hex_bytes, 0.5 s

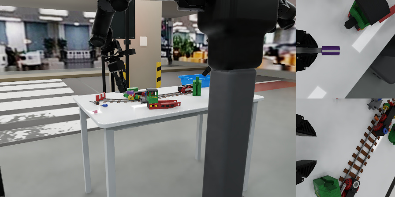R 358 166 1387, -54 80 28, 41 -4 91, 46. L -130 227 1162, 29 95 -11, -38 0 -93, 10. Camera 344, 0 23 97, 100 0 0

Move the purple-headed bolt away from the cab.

8008008008008008008777758BCACF7758109ECFFF
